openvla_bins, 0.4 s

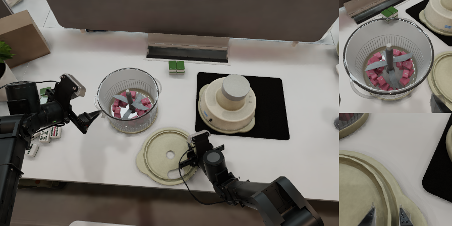R 85 115 924, -37 -48 79, 91 -34 23, 23. L -239 -27 734, 56 -25 79, 72 63 -31, 87. Camera 901, 1 -45 -90

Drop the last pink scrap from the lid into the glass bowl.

130 121 108 128 128 128 71 128 128 128 128 128 128 254
